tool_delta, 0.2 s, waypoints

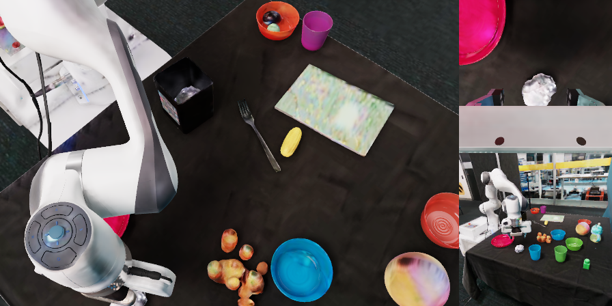R -190 674 105, -3 100 0, 98 3 -21, 79. Camera 775, 0 89 46, 100 0 0

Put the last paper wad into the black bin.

R478504505497501499501
